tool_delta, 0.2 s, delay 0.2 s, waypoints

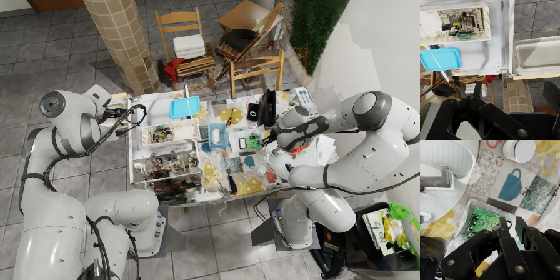R 302 1161 588, -30 95 -1, -82 -26 -52, 20. L -400 737 507, 0 87 49, -100 3 -6, 88. Camera 1330, -2 88 47, 100 2 0

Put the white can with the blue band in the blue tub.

R557459487501511481540
